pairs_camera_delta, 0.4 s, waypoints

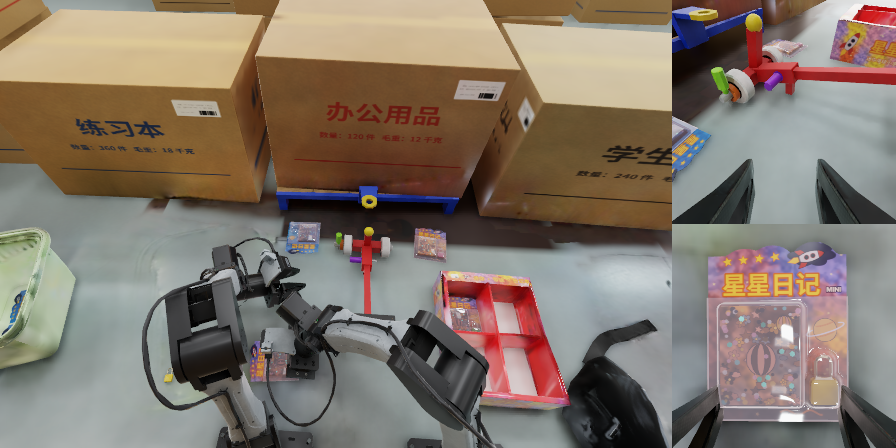R -105 324 820, -42 57 70, -4 -79 62, 80. L -100 141 866, 86 -7 51, 40 72 -57, 44. Camera 863, 1 -62 -79

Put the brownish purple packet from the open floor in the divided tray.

R: position x=+49 y=-24 z=-46 rotation rx=-2.2 ry=+9.2 rz=+4.9 grip=-41 | L: rotation rx=+0.1 ry=+0.1 rz=+0.0 grip=+1
